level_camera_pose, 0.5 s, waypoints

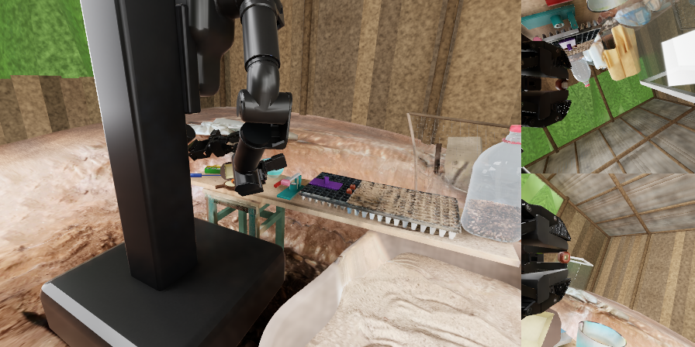R -34 255 1127, -1 -29 96, 29 92 28, 32. L -56 249 1157, 94 -23 -25, -29 -91 -28, 18. Camera 447, 0 32 95, 100 0 0
R491564532499471596529592528032 L486562539594477475471409472018

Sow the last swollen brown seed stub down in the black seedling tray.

R491563533498470595528591529000 L486562539594478475471409472000
